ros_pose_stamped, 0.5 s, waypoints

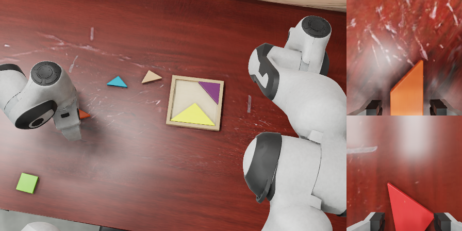R 680 -293 61, 0 -1 -100, 100 0 0, 53. L 459 314 16, 0 0 -100, -89 -46 0, 50. Camera 91 -64 1226, 33 6 -94, 19 -98 0
right_pose: {position: {x: 0.6797, y: -0.2930, z: 0.0608}, orientation: {x: 0.707, y: 0.707, z: -0.002, w: 0.003}}
right_gripper: {position: 0.0534}
left_pose: {position: {x: 0.4589, y: 0.3141, z: 0.0165}, orientation: {x: 0.856, y: -0.517, z: 0.000, w: 0.001}}
left_gripper: {position: 0.0504}

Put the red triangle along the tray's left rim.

right_pose: {position: {x: 0.6906, y: -0.3188, z: 0.0515}, orientation: {x: 0.646, y: 0.763, z: 0.000, w: 0.002}}
right_gripper: {position: 0.0554}
left_pose: {position: {x: 0.4589, y: 0.3141, z: 0.0165}, orientation: {x: 0.856, y: -0.517, z: -0.001, w: 0.001}}
left_gripper: {position: 0.0501}
